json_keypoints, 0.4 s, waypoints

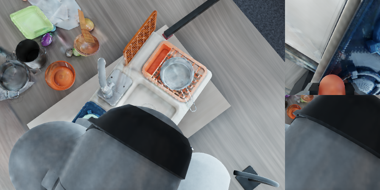R 186 66 133, -34 -29 -89, 65 -76 0, 29. Camera 130 -9 1122, 14 -11 -98, -60 -80 0
{"arm": {"points": [226.3, 101.3, 240.5, 169.7, 84.7, 133.1, 201.7, 47.3, 133.3]}}

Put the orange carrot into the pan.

{"arm": {"points": [227.0, 94.4, 265.6, 172.1, 75.7, 158.2, 201.2, 42.3, 158.3]}}
